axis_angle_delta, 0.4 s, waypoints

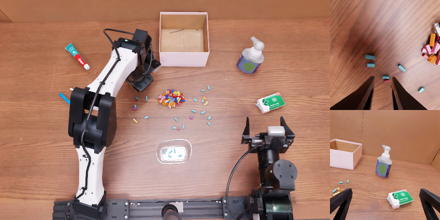R 242 -269 178, 99 -9 -10, -7 -98 21, 91. L 423 121 56, 0 -1 -100, -67 -74 0, 24. Camera 24 31 909, 34 0 -94, -2 -100 0

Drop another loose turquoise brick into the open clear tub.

right position: 0.0 0.0 0.0
left position: 1.2 0.9 -1.2; rotation: -0.12 -0.86 -0.49 1.0; gripper: 2.5
